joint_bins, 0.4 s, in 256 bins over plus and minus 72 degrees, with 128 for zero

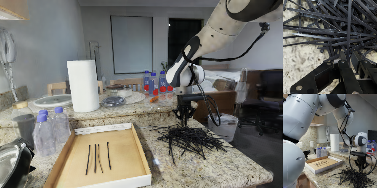R joints -7 27 -6 -109 3 131 2, 594 -130 41, -8 2 -100, 26 96 0, 18. Camera 14 425 408, 87 -43 -24, -45 -89 -2

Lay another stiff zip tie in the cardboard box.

128 129 128 128 128 129 128 49
